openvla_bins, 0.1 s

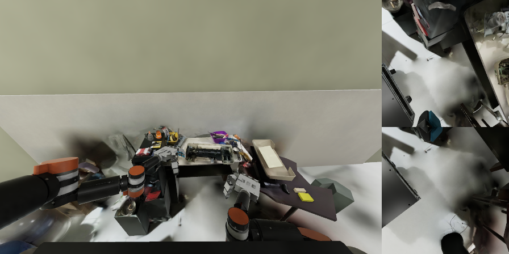R 256 392 628, -20 92 34, -93 -7 -37, 141, tips -101 -34 150, -164 -200 127, -135 -219 125, -105 -236 123. L -102 274 731, 4 95 30, -8 -30 95, 144, tips -104 36 147, -156 203 128, -127 221 126, -94 234 127. Base. Camera 754, 0 -87 -50

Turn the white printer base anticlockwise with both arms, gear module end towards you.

128 128 128 128 128 128 254 128 128 128 128 128 128 128 128 128 128 128 128 128 128 128 128 128 128 254 128 128 128 128 128 128 128 128 128 128 128 128 132 128 128
